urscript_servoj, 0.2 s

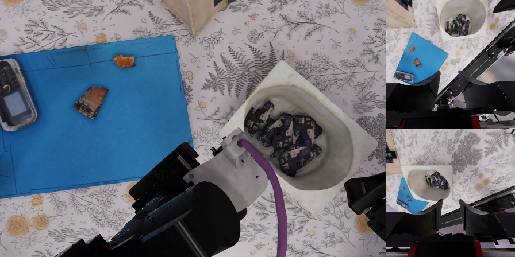R joints 10 60 59 -65 6 53, 210 -257 165, 43 -4 -90, -64 -72 -27, 47. L joints -54 97 106 -69 -2 -6, 222 0 250, 33 -40 -86, -74 -67 3, 48. Camera 307 1 849, -1 -1 -100, 0 -100 1
servoj([0.1756, 1.0456, 1.0231, -1.1259, 0.1062, 0.9300]) # right
rq_move(112) # right
servoj([-0.9470, 1.6943, 1.8574, -1.1976, -0.0331, -0.1053]) # left
rq_move(107) # left

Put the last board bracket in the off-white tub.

servoj([0.1726, 1.0478, 1.0043, -1.1269, 0.1057, 0.9270]) # right
rq_move(110) # right
rq_move(104) # left
